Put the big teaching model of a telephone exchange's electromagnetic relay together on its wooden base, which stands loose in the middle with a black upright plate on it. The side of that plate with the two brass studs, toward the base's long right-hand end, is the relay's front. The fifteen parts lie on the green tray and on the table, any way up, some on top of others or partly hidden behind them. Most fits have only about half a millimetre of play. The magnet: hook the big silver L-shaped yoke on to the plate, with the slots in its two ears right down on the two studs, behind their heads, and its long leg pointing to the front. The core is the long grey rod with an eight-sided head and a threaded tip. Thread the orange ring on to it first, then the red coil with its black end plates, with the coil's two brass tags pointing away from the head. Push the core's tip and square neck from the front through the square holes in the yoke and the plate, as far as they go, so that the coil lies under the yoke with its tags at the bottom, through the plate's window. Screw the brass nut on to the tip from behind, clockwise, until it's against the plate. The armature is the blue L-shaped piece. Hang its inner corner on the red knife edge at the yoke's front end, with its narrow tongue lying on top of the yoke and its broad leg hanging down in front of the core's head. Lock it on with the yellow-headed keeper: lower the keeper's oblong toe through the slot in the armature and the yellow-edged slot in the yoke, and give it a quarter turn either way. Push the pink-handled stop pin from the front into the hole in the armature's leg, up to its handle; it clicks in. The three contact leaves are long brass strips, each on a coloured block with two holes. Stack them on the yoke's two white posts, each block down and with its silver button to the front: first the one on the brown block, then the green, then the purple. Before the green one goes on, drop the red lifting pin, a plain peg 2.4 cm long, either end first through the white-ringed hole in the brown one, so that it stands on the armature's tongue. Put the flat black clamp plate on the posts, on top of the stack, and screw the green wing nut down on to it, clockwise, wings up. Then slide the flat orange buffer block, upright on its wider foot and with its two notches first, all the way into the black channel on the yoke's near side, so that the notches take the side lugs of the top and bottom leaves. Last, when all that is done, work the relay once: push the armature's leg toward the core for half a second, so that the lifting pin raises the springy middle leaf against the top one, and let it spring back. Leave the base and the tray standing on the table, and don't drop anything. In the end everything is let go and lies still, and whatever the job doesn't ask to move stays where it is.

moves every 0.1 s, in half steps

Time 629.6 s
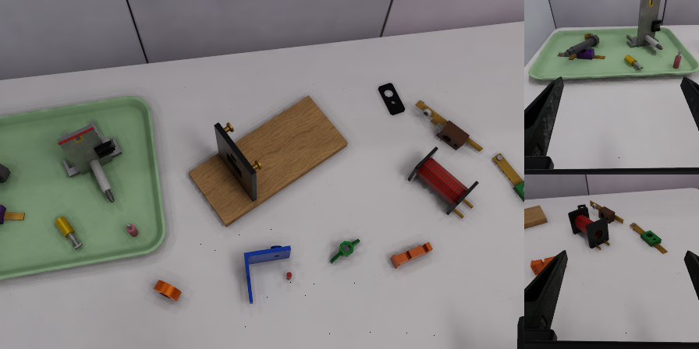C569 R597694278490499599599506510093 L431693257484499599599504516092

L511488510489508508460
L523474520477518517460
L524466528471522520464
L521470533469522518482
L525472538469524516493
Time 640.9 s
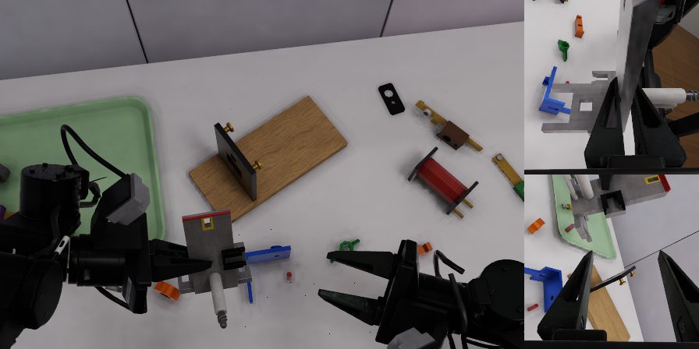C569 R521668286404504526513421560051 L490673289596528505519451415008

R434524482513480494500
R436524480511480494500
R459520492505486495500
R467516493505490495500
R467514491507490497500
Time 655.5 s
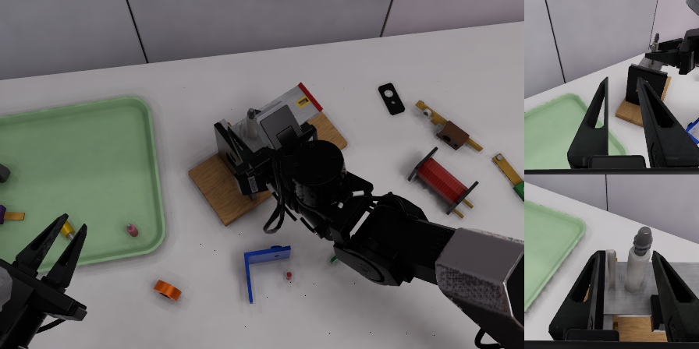C569 R498683340445526579582500557041 L455660299546500589589500454022

hold
R513492480
R524486459500500502500
R532478450
R532472450
R537484469494510513527
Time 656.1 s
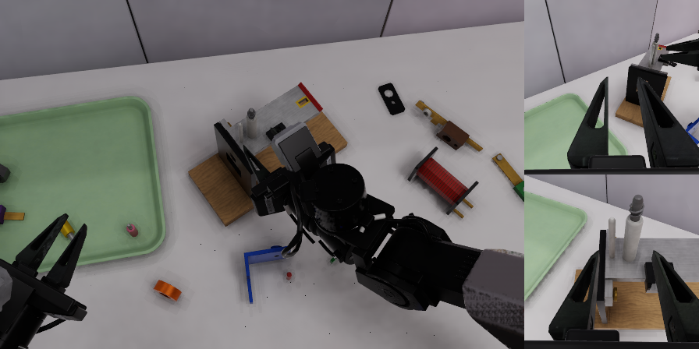C569 R504681332446526580583502556047 L455660299546500589589500454022

R537496485484520524526
R535508493480522523515
R533512495480522523500
R537512497480524523500
R539512498481524521500
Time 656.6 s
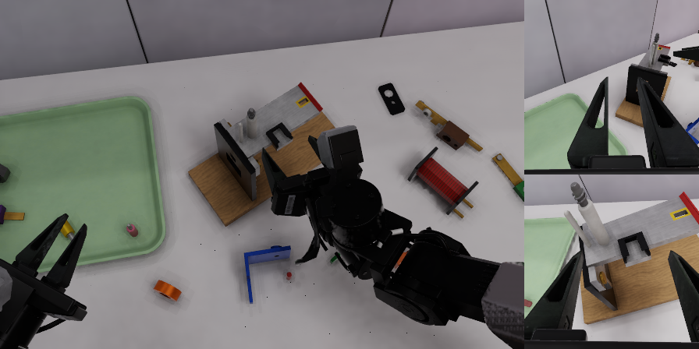C569 R513683331457530585589530534067 L455660299546500589589500454022

R537512497481522521500
R535512497480522523500
R537512497480524523500
R537512497480524523500
R537512497480524523500
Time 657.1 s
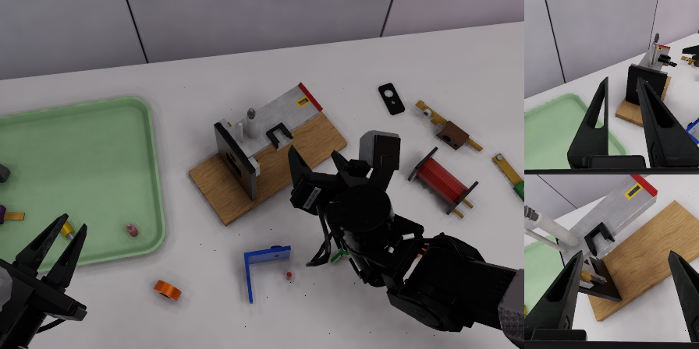C569 R521686330468537587584553508067 L455660299546500589589500454022

R536512499481524521500
R536510499481524521500
R536508499480524523500
R535508499482524526500
R535508499482522524500
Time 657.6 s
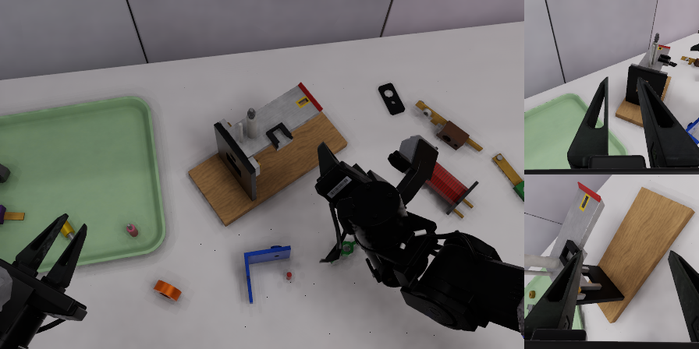C569 R530690330478547585569569480067 L455660299546500589589500454022

R535510499480522523500
R536510499478524523500
R533510499480522523500
R533506499480522523500
R535508499480522523500
